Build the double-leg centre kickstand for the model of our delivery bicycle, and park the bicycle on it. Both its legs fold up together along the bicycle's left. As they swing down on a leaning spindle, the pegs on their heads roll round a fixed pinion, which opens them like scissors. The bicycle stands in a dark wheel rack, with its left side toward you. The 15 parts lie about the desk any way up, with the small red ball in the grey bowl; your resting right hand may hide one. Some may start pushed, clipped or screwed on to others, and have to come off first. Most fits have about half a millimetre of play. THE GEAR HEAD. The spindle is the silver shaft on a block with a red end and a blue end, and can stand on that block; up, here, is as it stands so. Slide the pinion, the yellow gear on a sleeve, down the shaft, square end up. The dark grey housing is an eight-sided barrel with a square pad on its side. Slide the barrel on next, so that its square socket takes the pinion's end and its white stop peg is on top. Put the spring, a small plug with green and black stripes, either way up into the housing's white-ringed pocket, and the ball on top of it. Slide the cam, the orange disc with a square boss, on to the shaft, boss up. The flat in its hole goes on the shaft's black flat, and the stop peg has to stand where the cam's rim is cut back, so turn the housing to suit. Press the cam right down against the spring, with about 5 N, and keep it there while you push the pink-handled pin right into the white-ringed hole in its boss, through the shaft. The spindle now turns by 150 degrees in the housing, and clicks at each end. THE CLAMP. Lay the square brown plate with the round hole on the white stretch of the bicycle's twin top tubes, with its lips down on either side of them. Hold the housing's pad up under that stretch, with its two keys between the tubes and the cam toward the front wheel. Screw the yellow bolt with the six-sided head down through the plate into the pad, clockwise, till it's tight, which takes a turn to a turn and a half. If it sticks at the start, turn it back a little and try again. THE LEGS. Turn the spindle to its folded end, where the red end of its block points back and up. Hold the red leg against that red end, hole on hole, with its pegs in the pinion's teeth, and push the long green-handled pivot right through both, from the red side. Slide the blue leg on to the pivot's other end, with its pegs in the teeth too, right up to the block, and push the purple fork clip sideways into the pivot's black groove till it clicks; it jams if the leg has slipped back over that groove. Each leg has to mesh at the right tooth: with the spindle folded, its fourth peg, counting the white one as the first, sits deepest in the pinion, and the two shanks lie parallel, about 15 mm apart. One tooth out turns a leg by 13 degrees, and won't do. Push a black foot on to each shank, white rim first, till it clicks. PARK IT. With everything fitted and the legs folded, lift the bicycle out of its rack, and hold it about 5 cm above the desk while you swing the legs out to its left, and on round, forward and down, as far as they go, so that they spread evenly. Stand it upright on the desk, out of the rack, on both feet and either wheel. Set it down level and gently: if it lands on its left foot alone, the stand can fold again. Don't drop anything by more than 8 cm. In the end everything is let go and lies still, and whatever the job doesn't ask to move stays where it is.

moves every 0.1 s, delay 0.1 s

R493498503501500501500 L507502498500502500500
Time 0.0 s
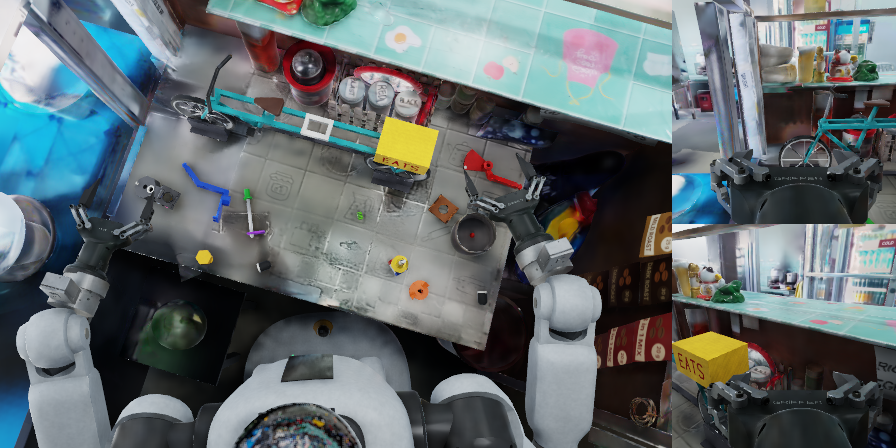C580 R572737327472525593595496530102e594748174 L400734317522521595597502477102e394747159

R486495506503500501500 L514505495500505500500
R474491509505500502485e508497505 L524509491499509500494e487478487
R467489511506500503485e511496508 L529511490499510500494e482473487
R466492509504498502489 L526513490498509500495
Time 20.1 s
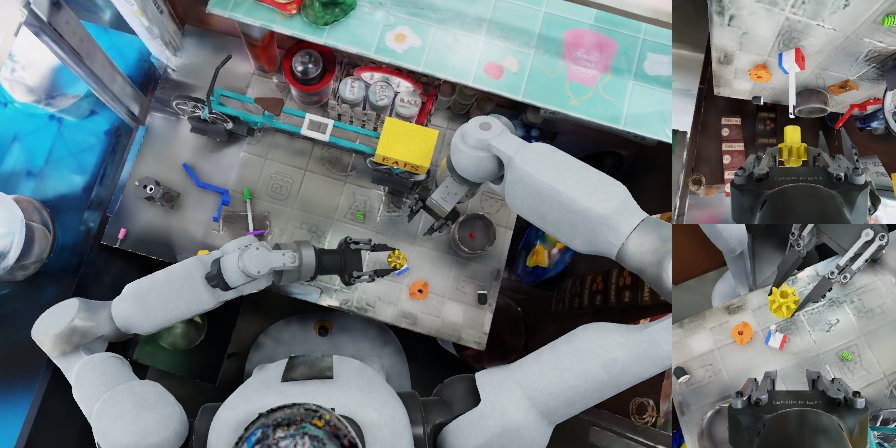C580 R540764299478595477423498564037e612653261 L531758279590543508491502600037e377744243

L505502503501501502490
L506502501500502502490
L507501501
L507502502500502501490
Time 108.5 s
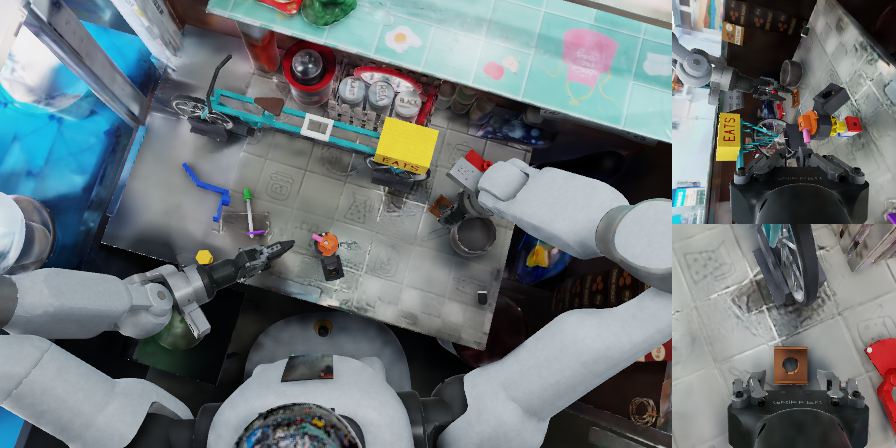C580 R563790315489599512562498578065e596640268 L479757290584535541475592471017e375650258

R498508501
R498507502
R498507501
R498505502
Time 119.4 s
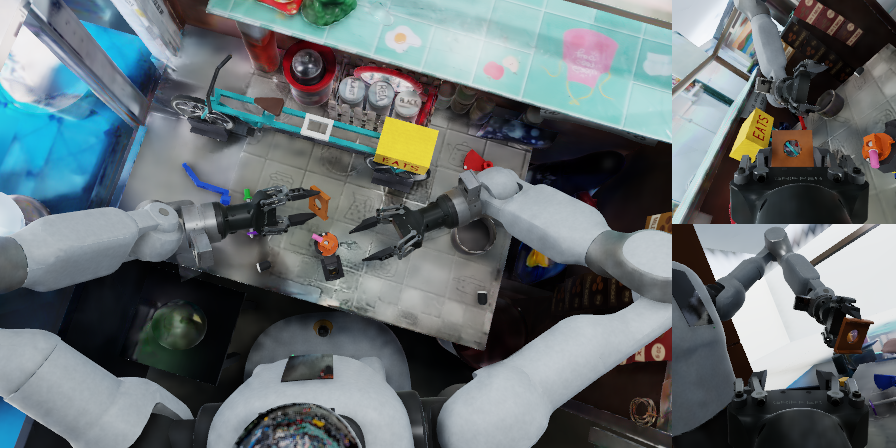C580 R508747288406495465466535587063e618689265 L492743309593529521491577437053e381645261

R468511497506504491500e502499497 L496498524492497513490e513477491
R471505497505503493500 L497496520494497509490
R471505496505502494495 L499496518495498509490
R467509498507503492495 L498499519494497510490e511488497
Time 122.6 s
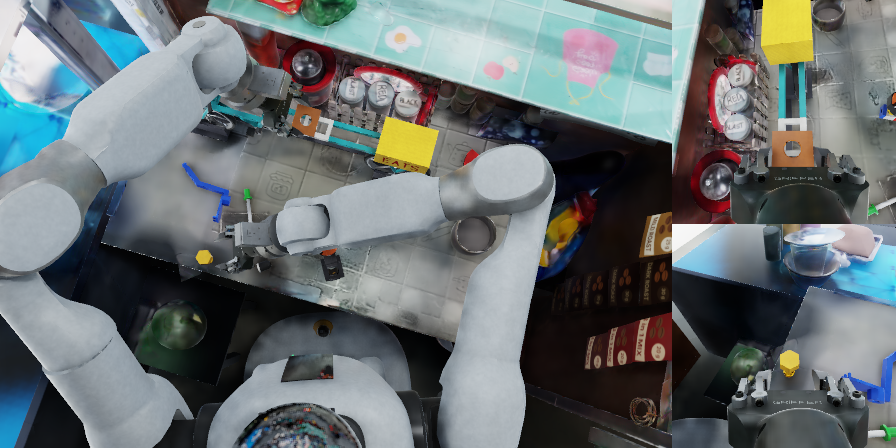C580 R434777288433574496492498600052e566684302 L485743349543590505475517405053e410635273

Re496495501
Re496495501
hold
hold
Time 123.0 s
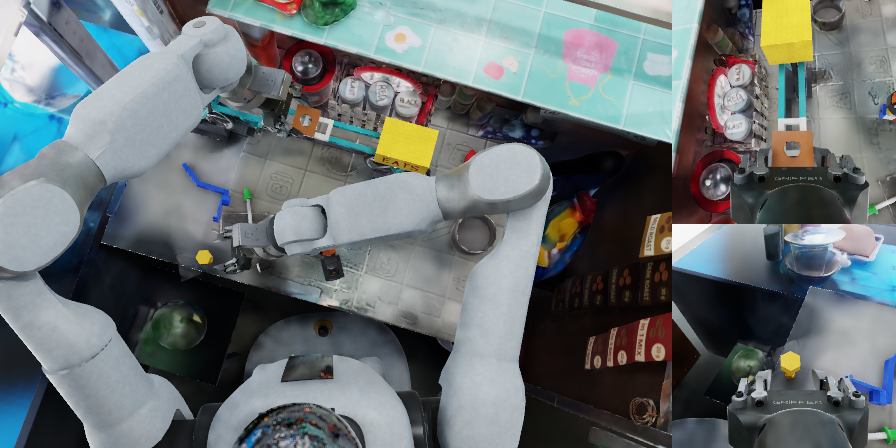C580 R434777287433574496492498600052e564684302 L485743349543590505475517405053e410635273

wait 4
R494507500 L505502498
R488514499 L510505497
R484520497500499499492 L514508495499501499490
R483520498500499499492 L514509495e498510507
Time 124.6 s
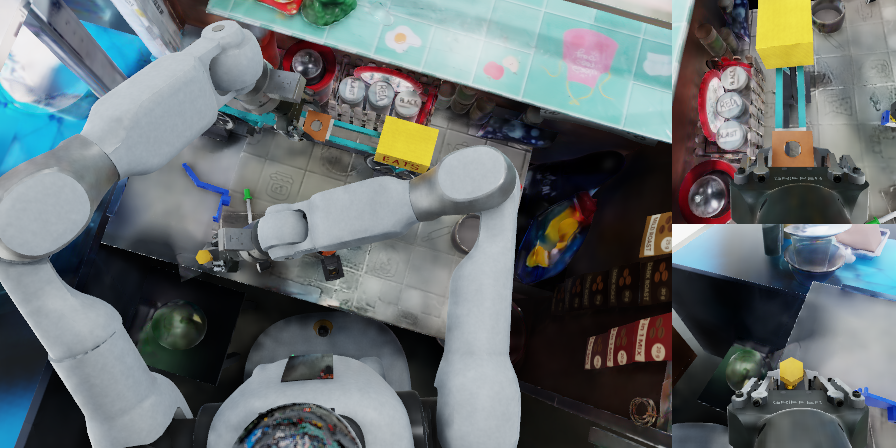C580 R426786287433574496492498600030e556692303 L490748348543590501475513404053e411642278

R500500499500500500487 L501502503491500502490
L501503502492500502490
L501504502494500502490
L500504501497500502515e502511506
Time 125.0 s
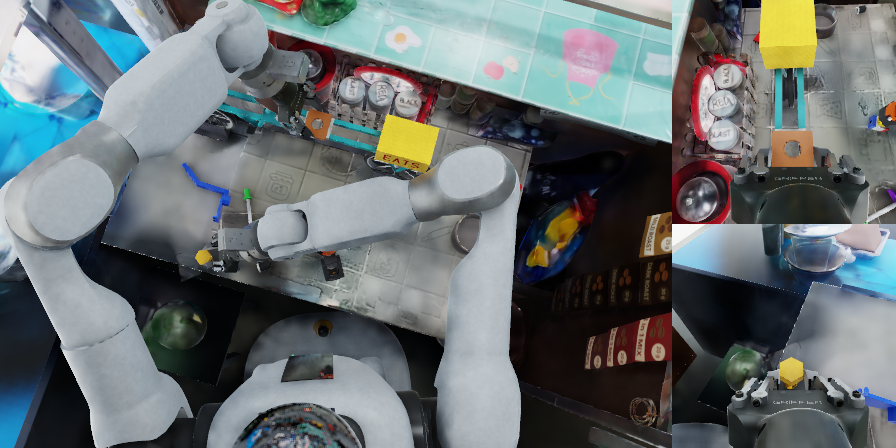C580 R426786287433574497492498600030e556692303 L491748349541591490474501403053e415646283

L500505500499500501515e497508503
L501503498500500499512
hold
hold
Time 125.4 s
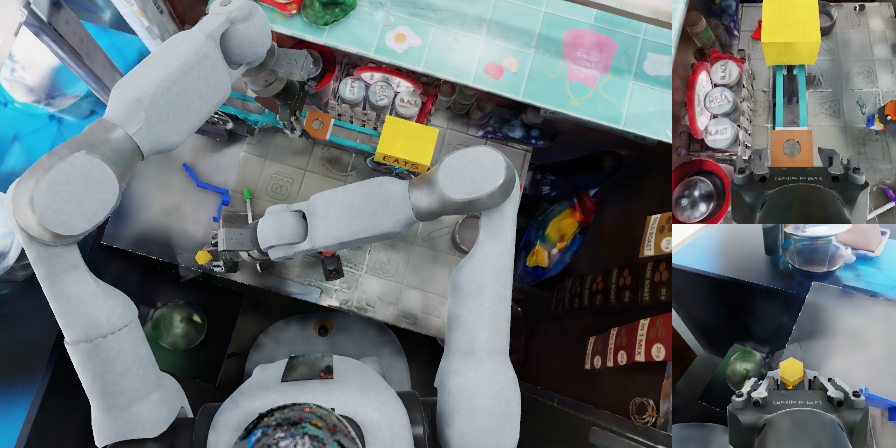C580 R426786287433574496492498600030e556692303 L490750349540591489474499403067e415649284

hold
hold
L499497501
L498494501
L497492500
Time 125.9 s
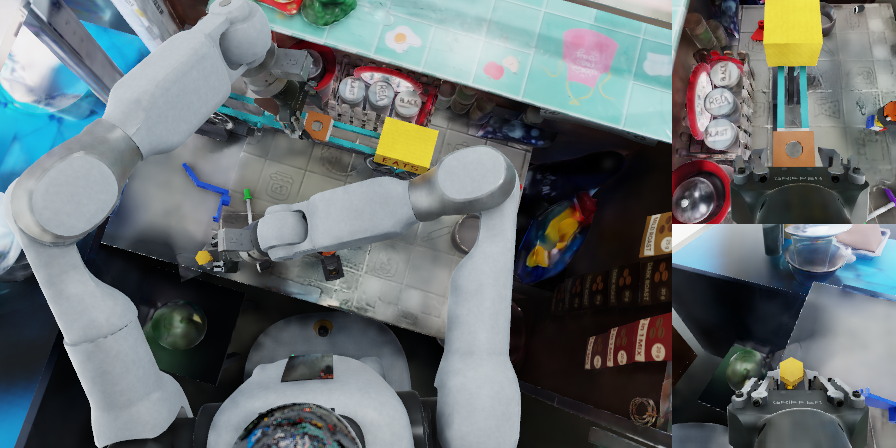C580 R426786287433574496492498600030e556692303 L490749349540591489474499403067e415648284

L496492501
L496493500
L498495500e493505501
L499497500e494506501
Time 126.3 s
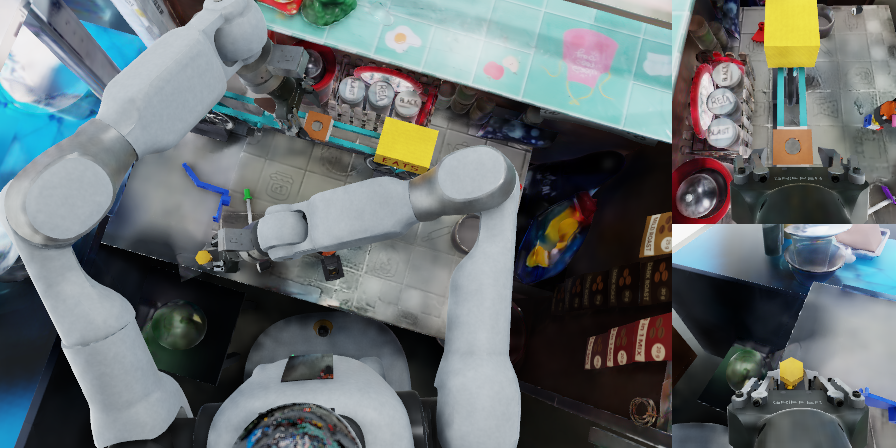C580 R426786287433574496492498600030e556692303 L489746349540591489474500403067e414648283

hold
hold
hold
R500492500
R501484501
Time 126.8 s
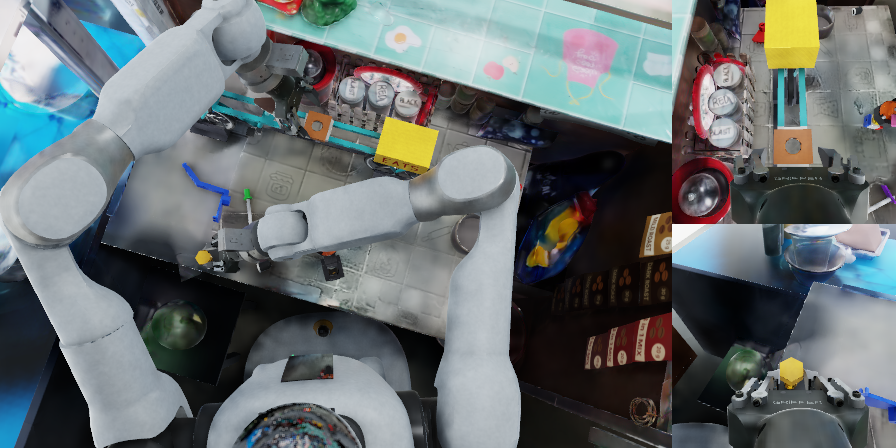C580 R426786287433575496492498600030e556692303 L489745349540591489474500403067e413648283

R508474503
R516470503500502500490
R514476502
R518480501500502501490
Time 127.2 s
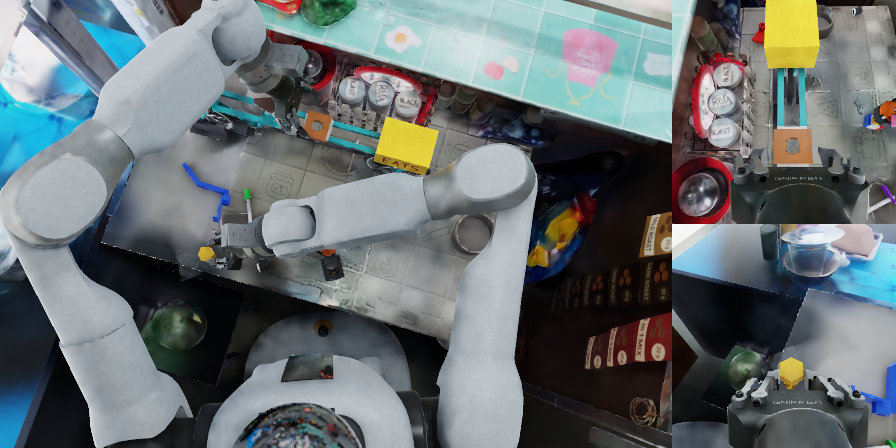C580 R430777288434575498494498600030e562687302 L489746349540591489474500403067e413649283

R526480503500503500490
R531479505500504500490 Le496506502
R530478504501504501490e530473487 L499497498e494504500
R531480504500504500490e529470485 L498493495
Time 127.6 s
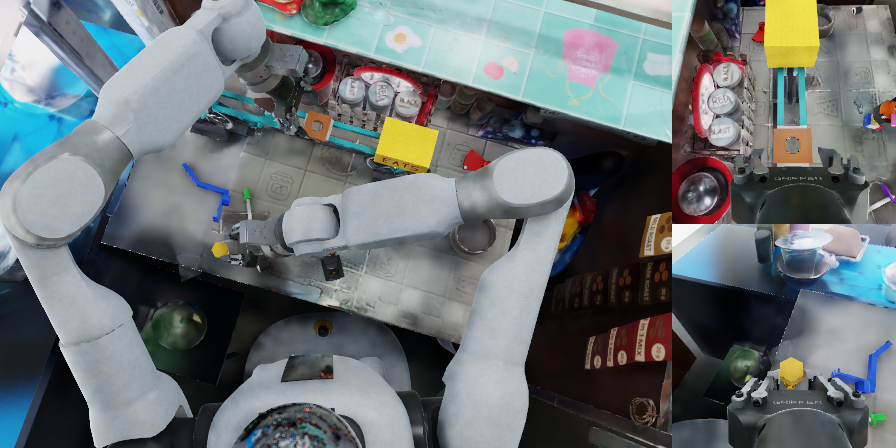C580 R440769289433574501498497600030e573681299 L489746349540591489474500403067e412649283

R532480504500504500490 L497491494
R520488502 L498493497
R521489501500502500490 L496495489
R527485502500503499490e523477482 L492494479500501501500
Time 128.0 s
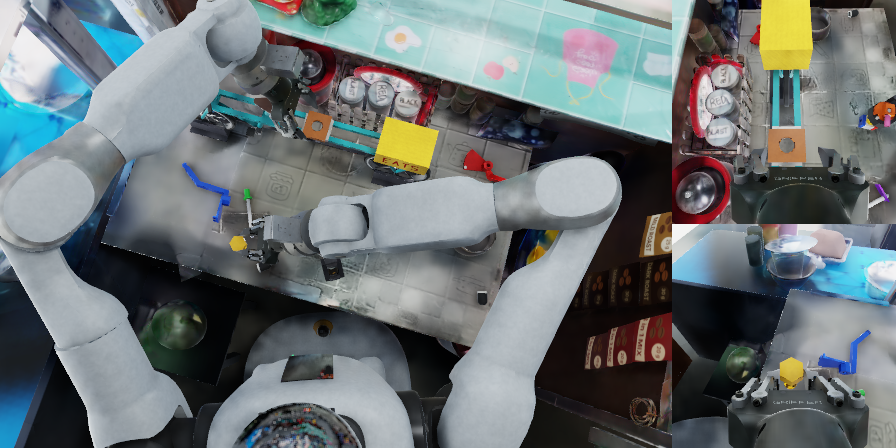C580 R450762291433574504503497600030e584673293 L488743346540591489474499403067e409648282

R533481505500504499490e529473476 L491493475
R520487502 L495497483
R520488502500503500490 L494505480500502500491
R527485502499503500490 L492510473500502499491
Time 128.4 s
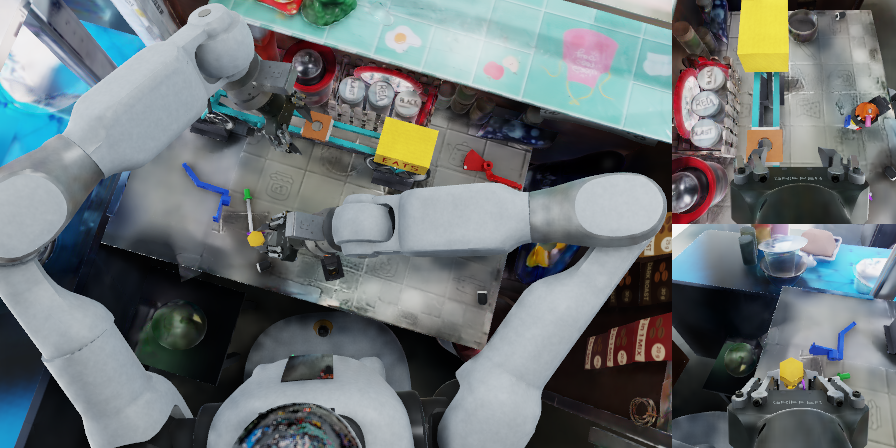C580 R460756292434574507507496600030e593666286 L485742338540591488473499404066e403645277

R532481504499504500490e530482469 L491513466499503499493
R519488504500503500490e515482480 L495508478
R519487503501503501490 L498513481499502498500e484510497
R526485503500503500490 L499520480499502495500e479516497
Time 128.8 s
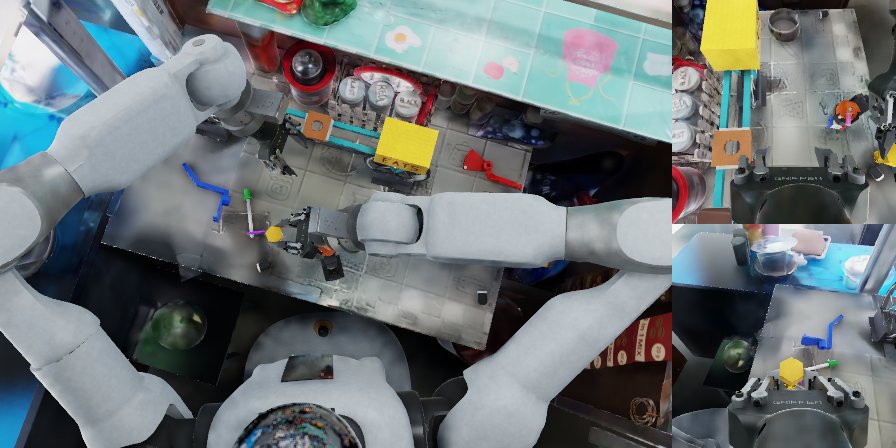C580 R470750294434574510512497599030e602661277 L483746328541590486471499404059e397645274

R532481505500504500490 L499527473497503494500
R519487504e514488476 L500517482499503497500
R516490508500502500490e509486480 L500519484499503497500
R520490512500502500490 L503524482498503494500
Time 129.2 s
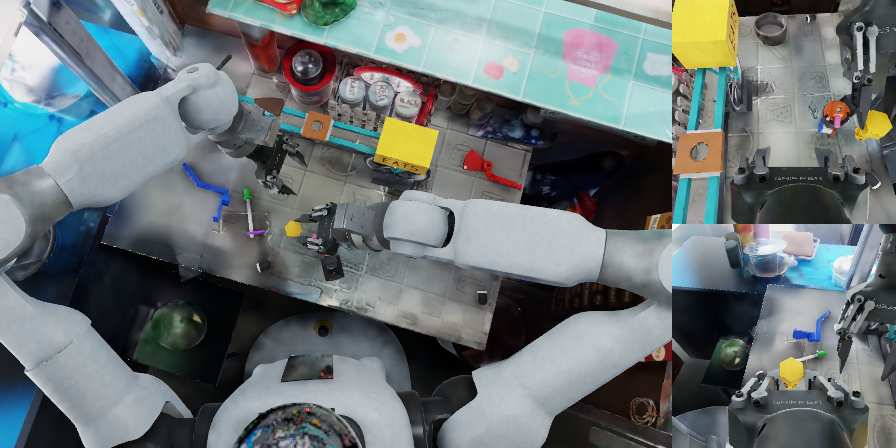C580 R480745295434574513516497599030e611659266 L483754321547587483467499405059e390651273

R524486519500503500490 L501531477496503493500
R517490514 L500521485498502496500
R513493521e501489491 L501520485498502496500
R513495526e497487495 L502524482498503494500
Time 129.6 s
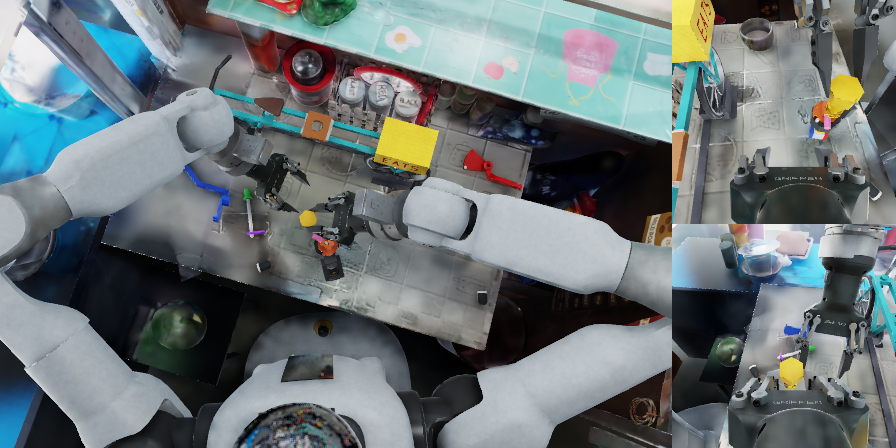C580 R487741300434574513517498598030e615658259 L484763313553582478464498407059e386657274

R516493535501502500490 L500532477497503494500
R510495524 L500521485498502496500
R509495526 L502519486498502495500
R511494531e493491503 L504523485498503493500
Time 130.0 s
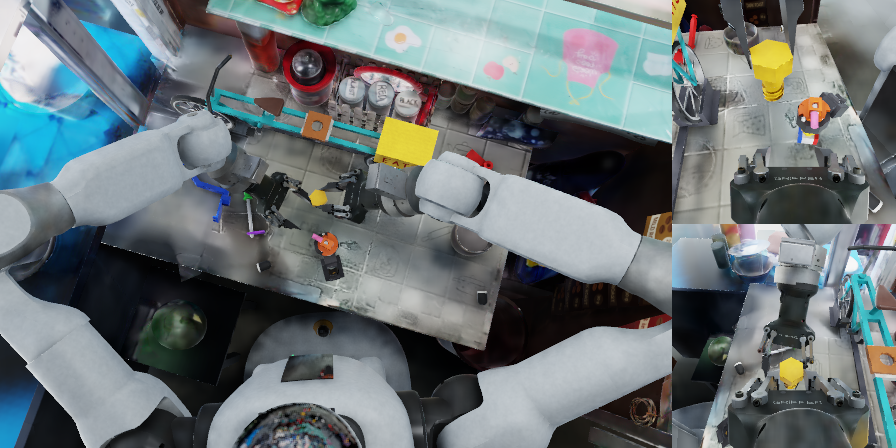C580 R491739310435574514518497598030e614655258 L485773306559576473461498408059e383664274

R514494539e492490505 L502530480496504493500
R510496525 L501518489498502496500
R509496525 L502515494498502495500e497520502
R511496529 L506516493497503492500
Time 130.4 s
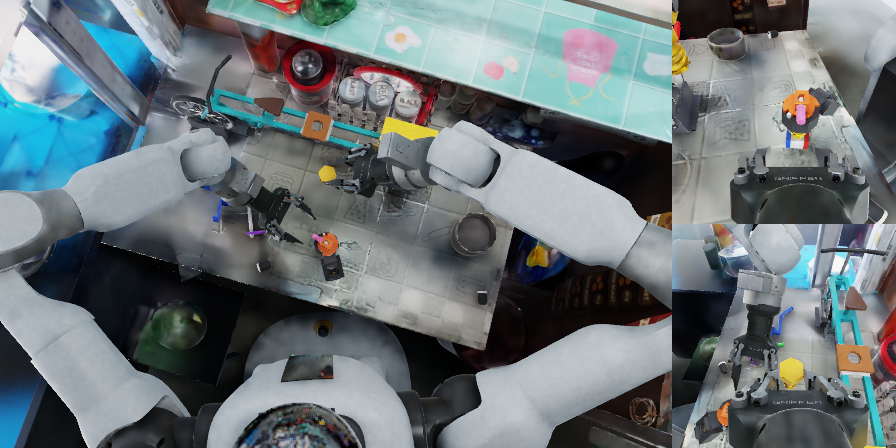C580 R495737321434574514519497598030e612653260 L487781300564570468456498410059e382672276

R514495538 L505522490496503492500
R509497525 L503513496498502496500
R508497521 L502507499499502498500
R507497520 L503504500499502497500
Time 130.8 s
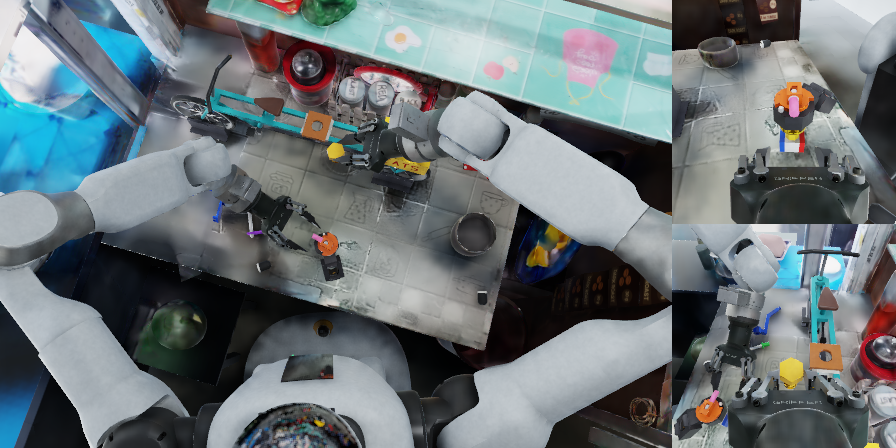C580 R499735331434574515519497598030e610652263 L488787296569562462453498412059e382680278

R508497523 L503506498
R507498518 L502505499500501499500e507500505
R506498514 L503503500500501498500e507498505
R504499511 L500503501
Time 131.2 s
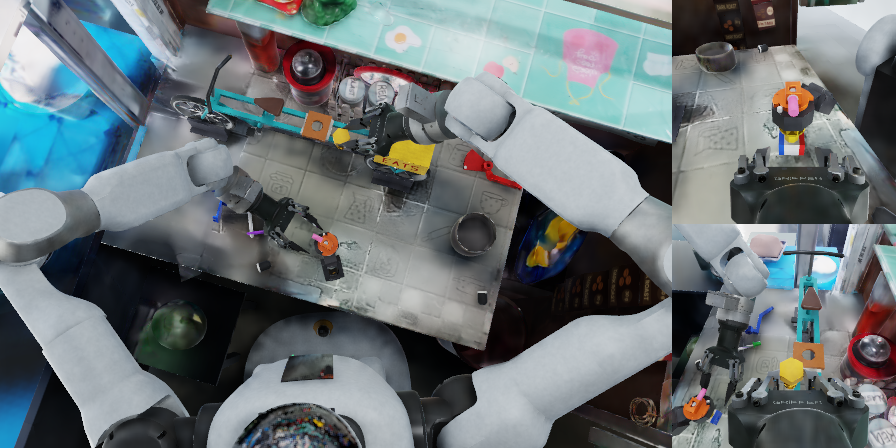C580 R502734338434574515519497598030e608652265 L490788295570559460452498412059e384682279

R503499509 L500502502
R502500508
R502499508
R503499507
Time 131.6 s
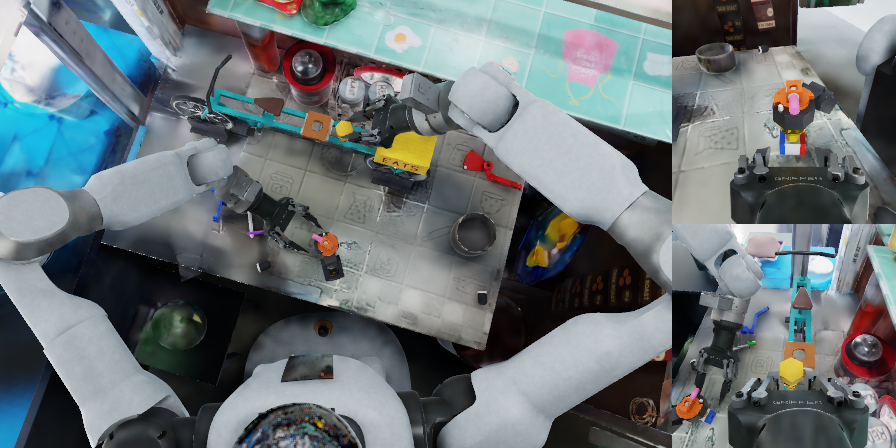C580 R503734342434574515519497598030e607652266 L490788295571558460452498412059e385682280

R503499508 Le506495504
R502499506 Le507494504
R500500503
hold
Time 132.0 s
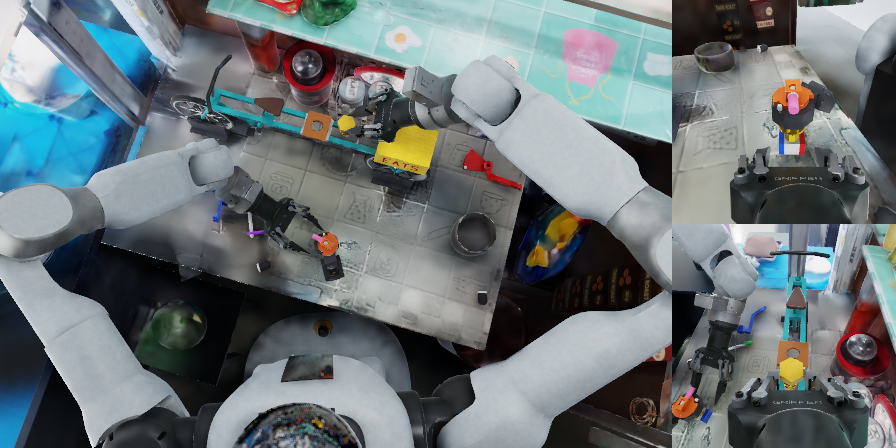C580 R504733344435574515519497598030e607652267 L490789295570559460451498413059e386681280

hold
hold
hold
hold
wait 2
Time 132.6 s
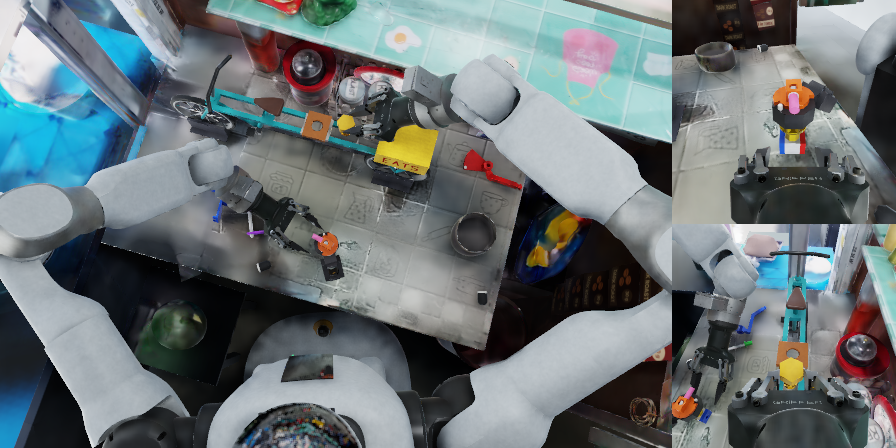C580 R504733344434574515519497598030e606652267 L490789295570559460452498413059e386680281

R494500502 L505505497
R487500504 L511510493
R478500507 L515515488499501500494
R473500508500500501490 L517516487499501500494
R474502508 L512511491
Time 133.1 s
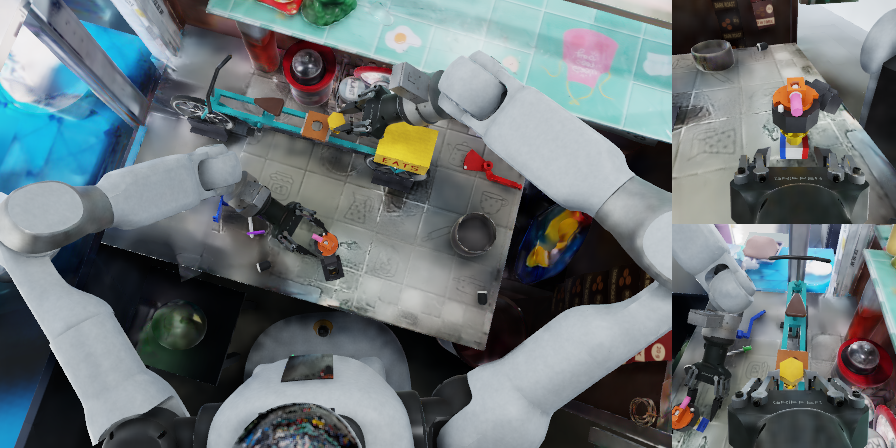C580 R498733346434574514519497598030e602651271 L494793293570559460451499413055e389682282

R478503507 L507506494e510498506
R486503505 L503503497500500500470e509494505
R492504503e498505505 L500501498500501500471
R497505502e501506503 L499500500500500500479
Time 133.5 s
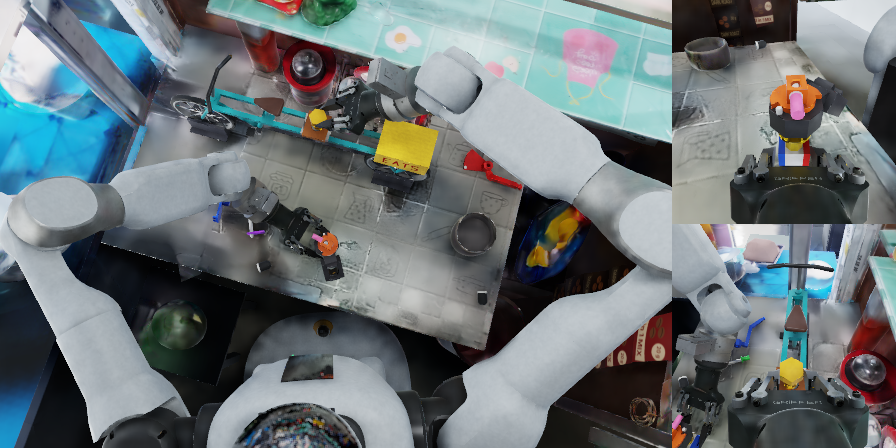C580 R490735348434574514518498598030e598651276 L497795291570558460451499413041e393682285

R499506501 L500500499500500500487
R500505501 L500500499500500500486
R501506501 L500500499500500500486
R500508500 Le505495502
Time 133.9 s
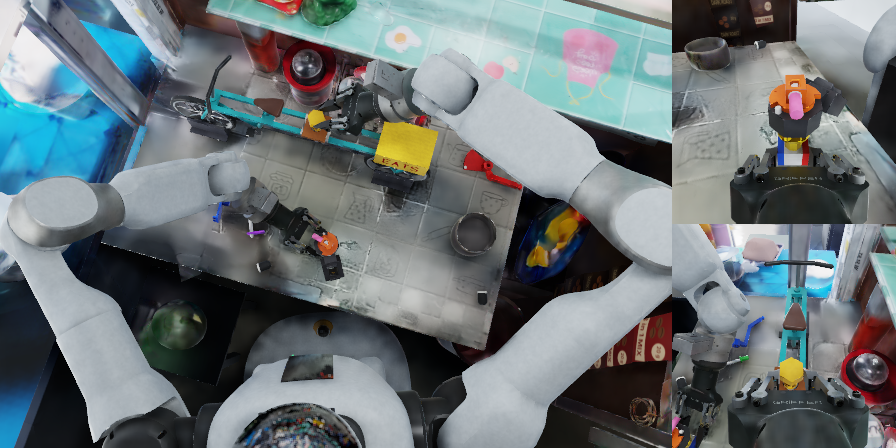C580 R490737348434574514519498598030e597653277 L497795291570558460451499413038e393682285

R500511500 Le506494503
R501508500
R501507499
R500507500
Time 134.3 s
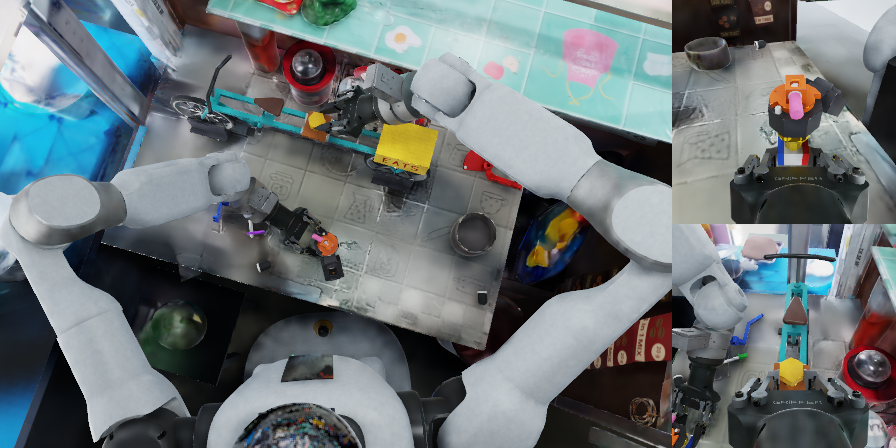C580 R490740348434573514519498598030e597654278 L497795291570559460451499413038e394681285

R500509500
R500507499
R500506499
R500507500
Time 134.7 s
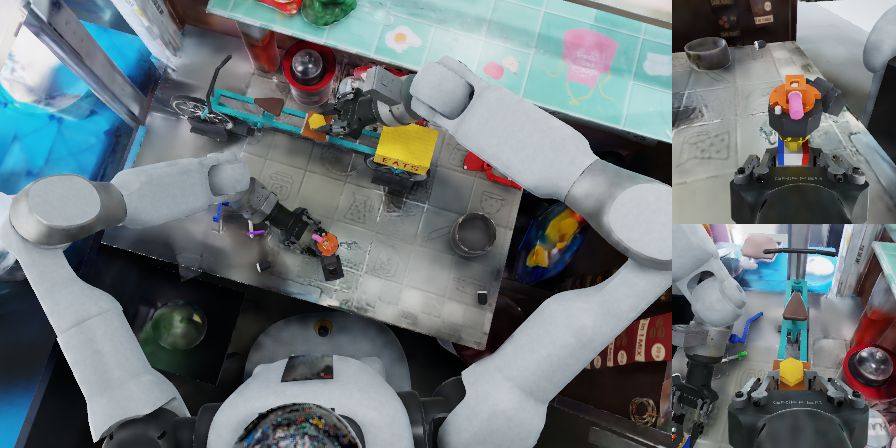C580 R490743348434573514519498598030e597655278 L497795291570558460451499413038e394681285

R500506499
R500503499
hold
hold
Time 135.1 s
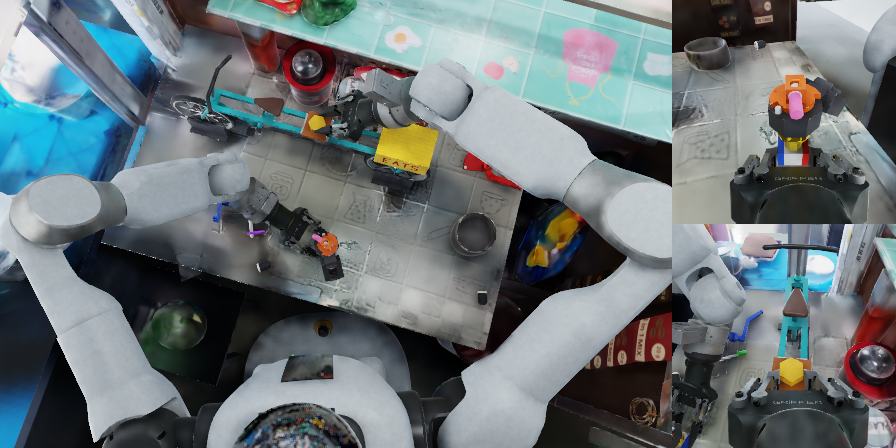C580 R490744348434574514519498598030e597656279 L497795291570558460451499413038e394681285

hold
R500501500500500500514 L499494502499499500490
R500500500500500501513 L499488503
R500500500500500500510 L497482512498494497490
L495479519496490494490
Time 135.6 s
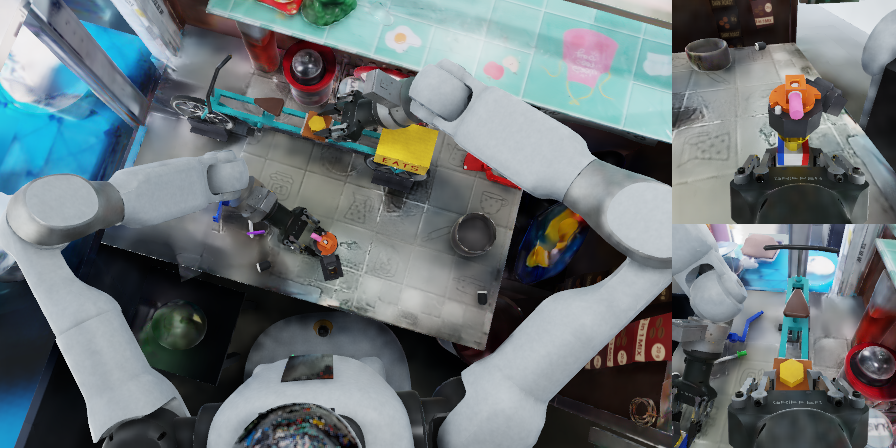C580 R490744348433573514519498598040e597656279 L496793292571558460453497412038e393680285

R502495500 L490483525493487493490
R502490500 L490487530492485492490
R504481499 L488492532492484492490
R505475499 L488492532493484491490
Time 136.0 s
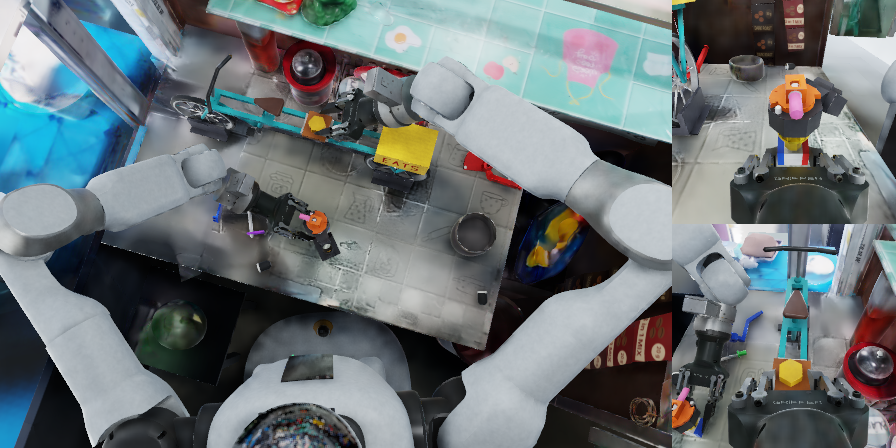C580 R491742348434574514519498598041e598655278 L493786301583546469469491405038e386683280

R503477500 L488490533493484491490
R502484500 L487491532492484492490
R501493500511489499500 L488491532492484492490
R500496500522477497500 L488491531492484492490
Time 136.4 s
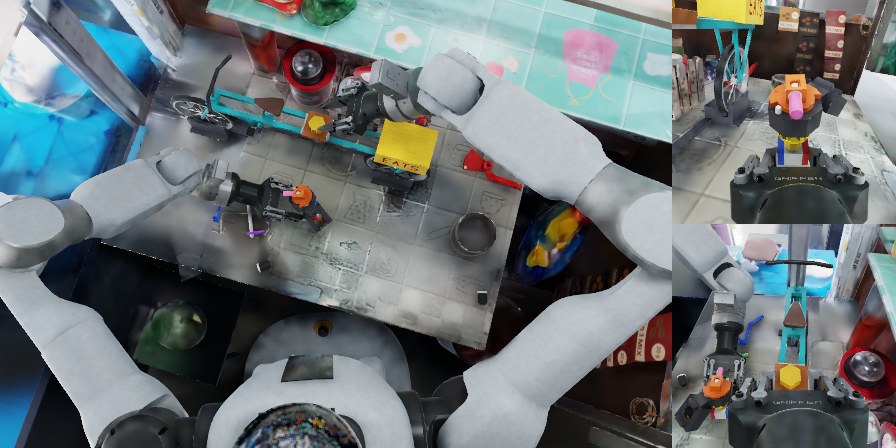C580 R492735348434574515515494599041e599652275 L488783314593533485490482402038e380689276

R500499498524472495500 L491492528491484493490
R500500498524472495500e503506501 L495494525491484493490e496505496
R500499500525473495500e505509501 L500495520490485493490e499502499
R499498500524473496500 L502498515489486495490
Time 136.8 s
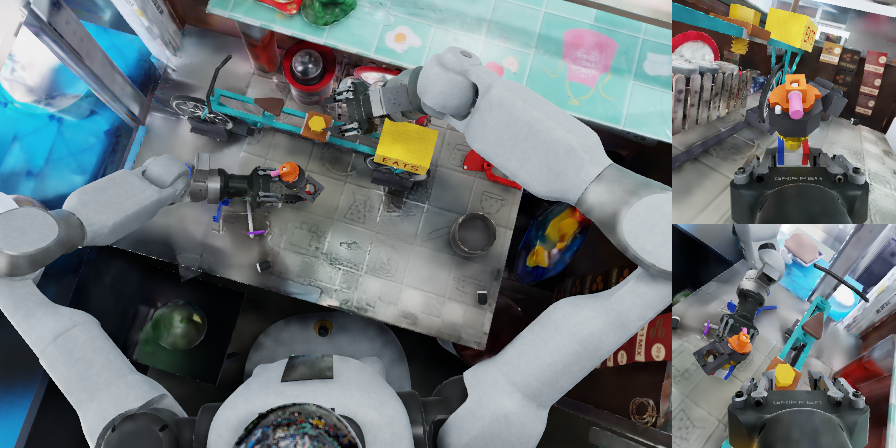C580 R492735348433573515475460588041e599652275 L484780325598522504510469405038e376693273

R498498497514484495500 L504498514488486495490
R497498496504495494500 L504497514488485494490
R495495493502497489500 L504497515489486494490e502499502
R495495491502497484500 L505496515490487495490e505496505
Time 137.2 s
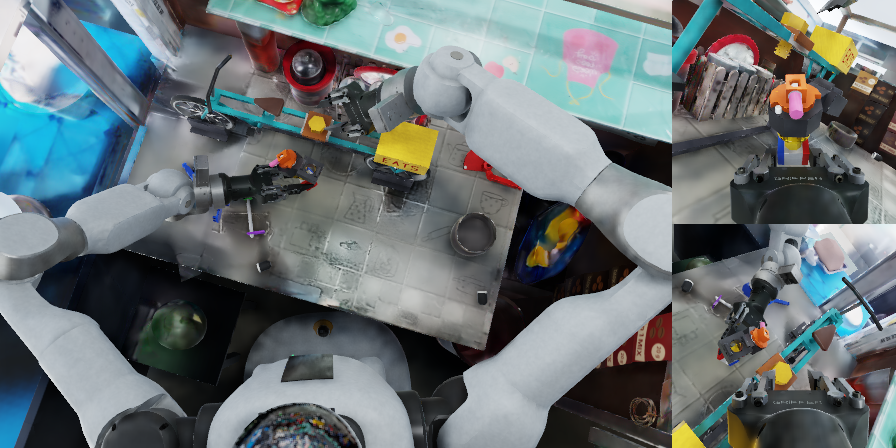C580 R491734347437576515455449573041e597651276 L485781332596517521527452416038e375695272

R493493489503496482500 L506498517494491496490
R493493489503496482500e472479505 L507496516498495496490
R495495493502497488500e482488504 L504498512500497498490
R493494493502497490500 L502497510502498499490e511495510
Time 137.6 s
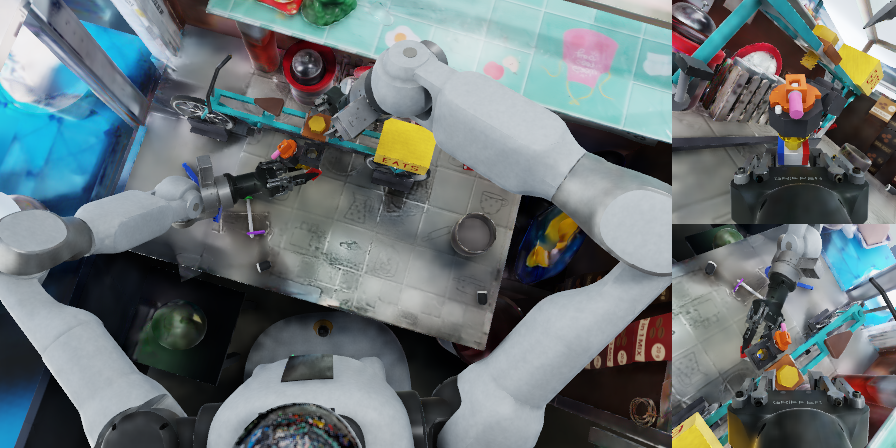C580 R489732343456588515441459570041e587642277 L487781337594514531533444424038e378695274

R497495493502498487500 L502497510e513494511
R495494494502497488500 L503498507502501500490
R496495496502498490500 L500497506
R497495497502499490500 L499498503
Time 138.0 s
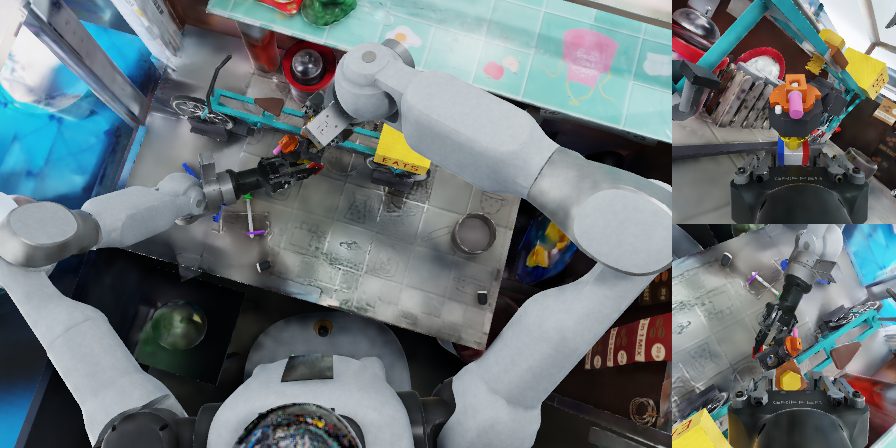C580 R487731340470594515433467567041e578636278 L488780340594513532534445423038e381694277

R496495496502498490500 L500498501
R497495497501498492500e485495503 L500498501e507495505
R498496497501499494500e489498503 L500498501e508494506
R497497497501499494500 L501498501
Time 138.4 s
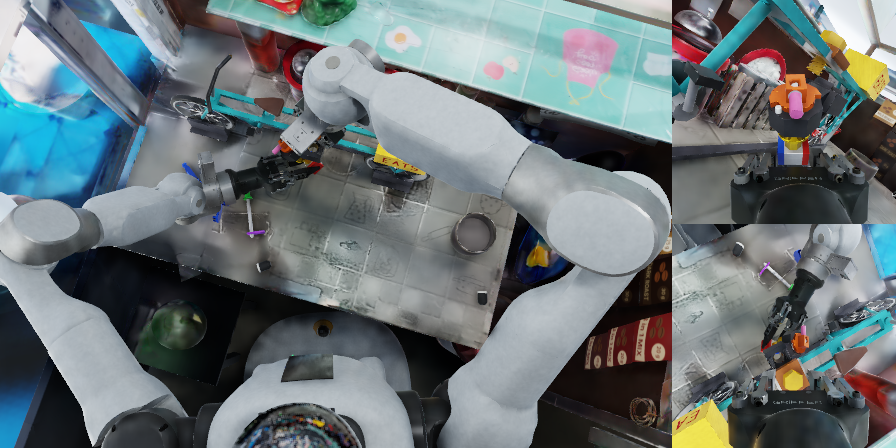C580 R486730338481597517428475564041e571632278 L488780340594513532534445423038e382693278

R497498498501499496500 L500498502
R498497501
R500498501
hold
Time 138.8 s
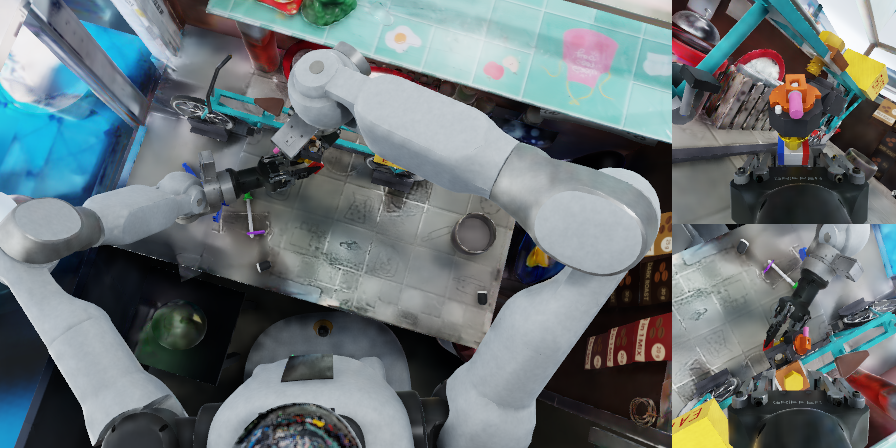C580 R485729337486597517426478563041e568631279 L488780341594512532534446423038e382693278

hold
hold
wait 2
L501500506501500499490
L503500512
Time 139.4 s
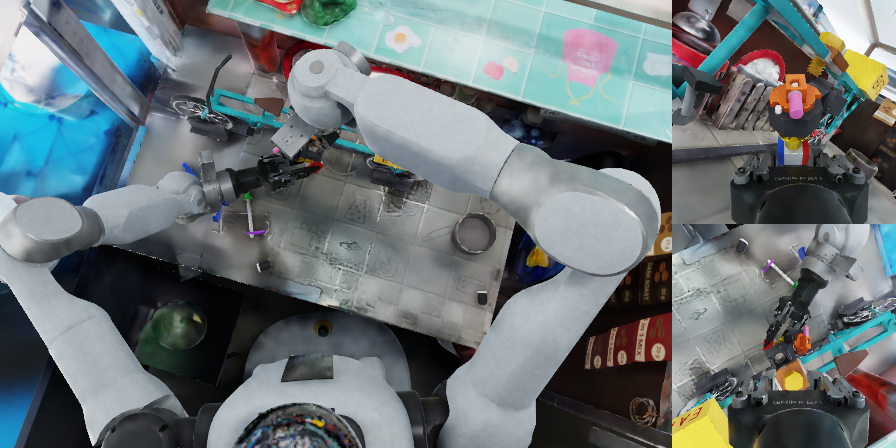C580 R485729337486597518426478563041e568631278 L488780341594512532533446423038e383693279

L505500518503499500490
L506500519503499500490
L504500515
L502499509502500499490
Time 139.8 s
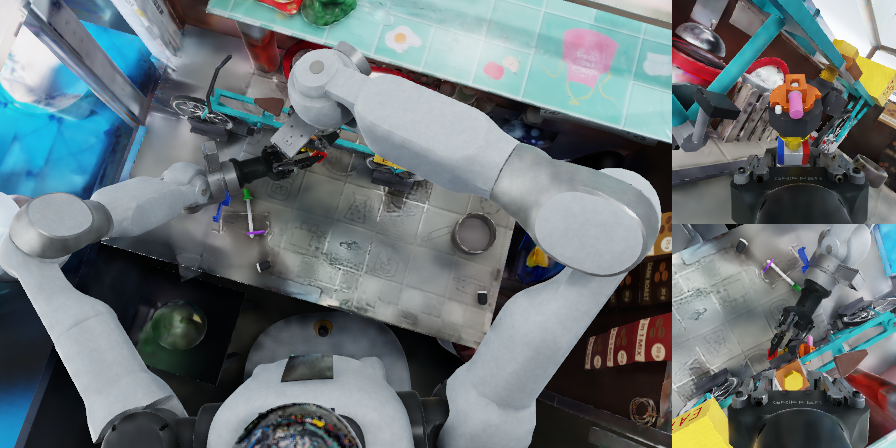C580 R485729337486597518426477564041e568631278 L490779347594511533534448421038e386694281

L501496506e508499505
L501495504502500499490e507496505
L501495502503500500490
L499497502
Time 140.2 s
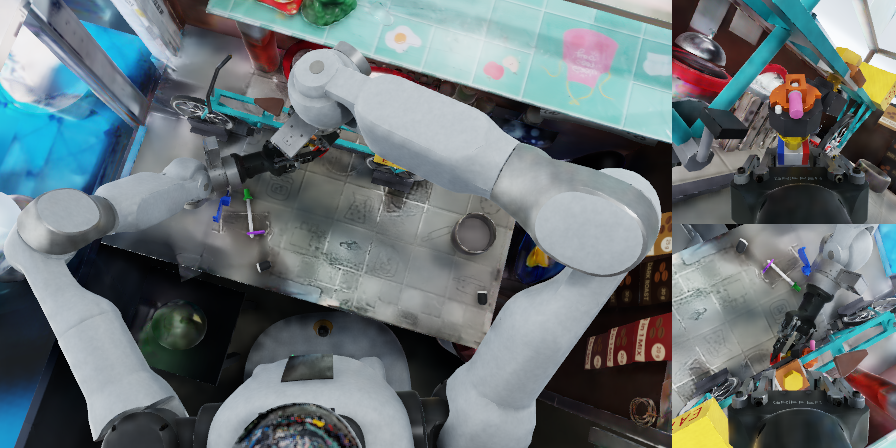C580 R485729337486597518426477564041e568631278 L491777350594508533533450420038e388694282

L500496501
L500495501
L500496501
L499496500
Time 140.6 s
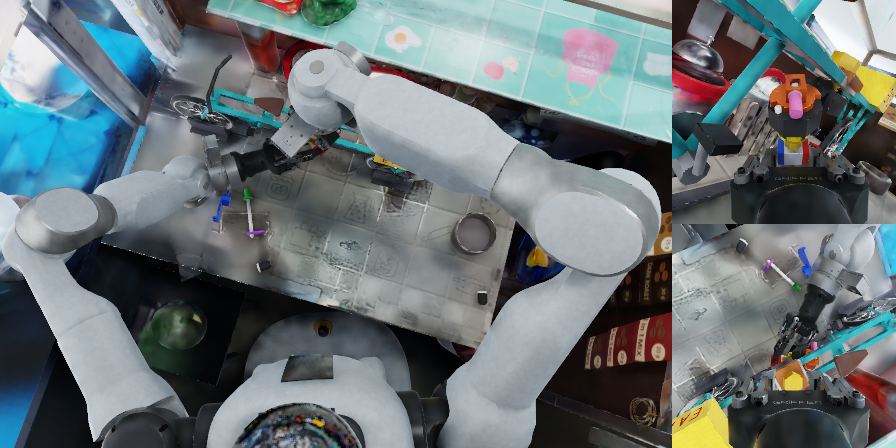C580 R485729337486597518426477564041e568631278 L491776350594508533533451419038e388693282

L498495500
L499494501
L500495501
L500497500
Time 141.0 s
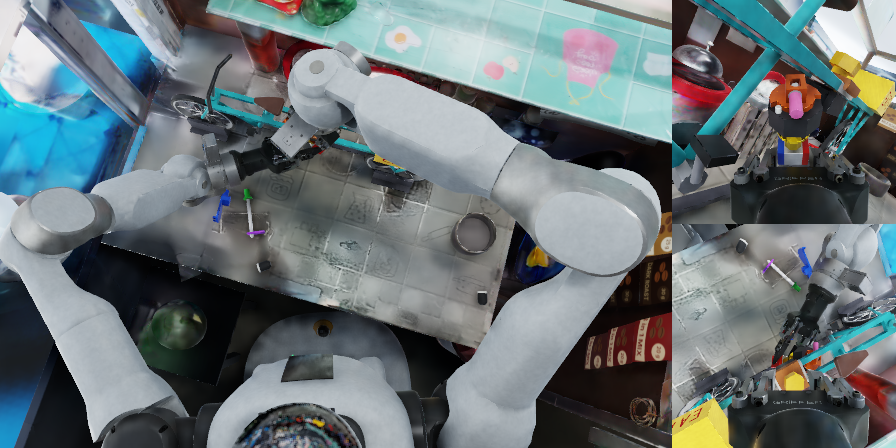C580 R485729337486597518426477564041e568631278 L491774350594508534533451419038e388691282

hold
Le503498502
Le503498502
hold
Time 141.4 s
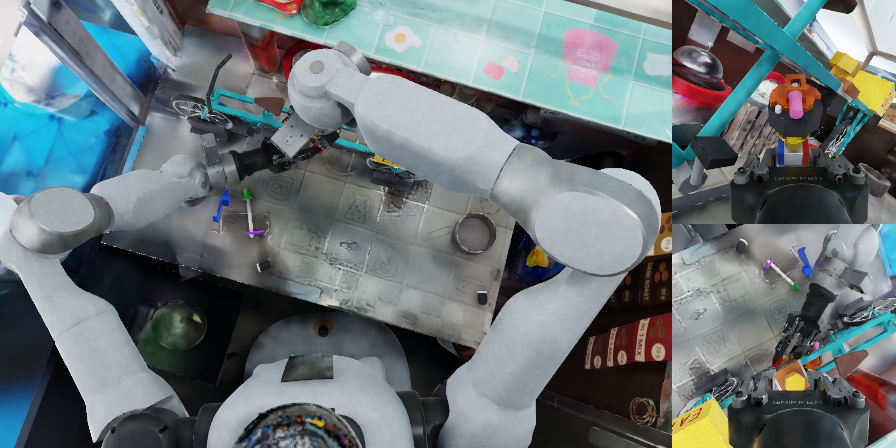C580 R485729337486597518426477564041e568631278 L490774350594508534533451420038e388691282

hold
hold
R501503504499492498500
R502505507498485496500
R503508508498483495500
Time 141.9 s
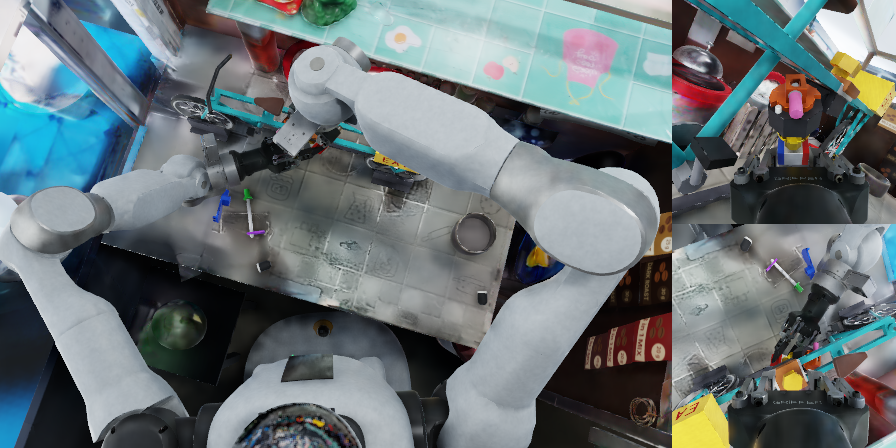C580 R485729338486598516421479558041e568632279 L490774350594508534533451420038e388691282

R503508508498483496500e497516515
R503508507497483496500e497518515
R501508507497483496500
R501507508498483496500
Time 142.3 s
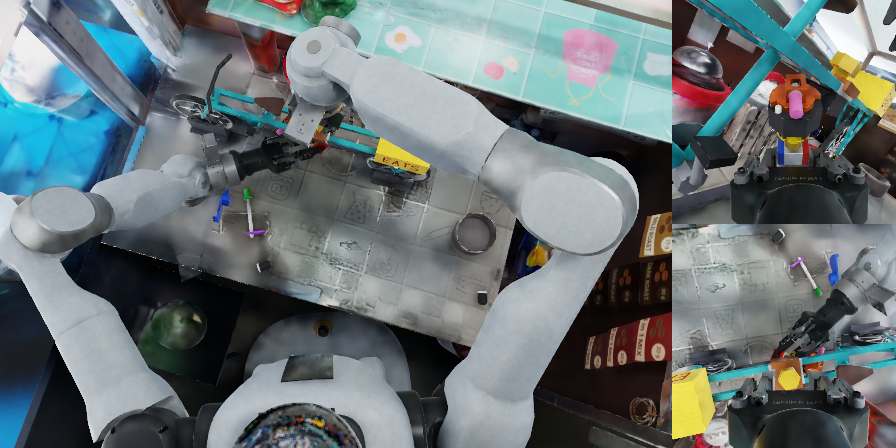C580 R487732341488599510408485536041e566637284 L490774350594508534533451419038e388690282

R501507507498482496500
R502507508498482495500
R502508508498483495500
R501508508498483496500e491517513
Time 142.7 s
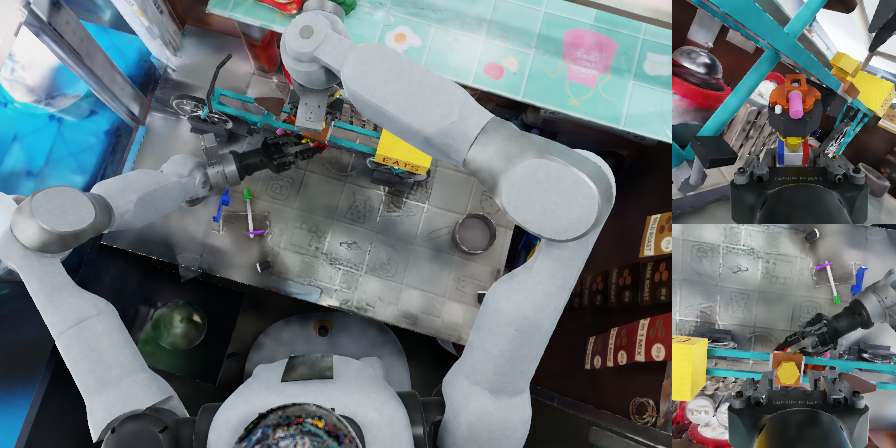C580 R487734344492600505401492512041e562641288 L490774350594508534533451419038e388690282

R502507508497483496500e492518513
R500509506497485496500
R500511506499487496500
R500512503499492498500
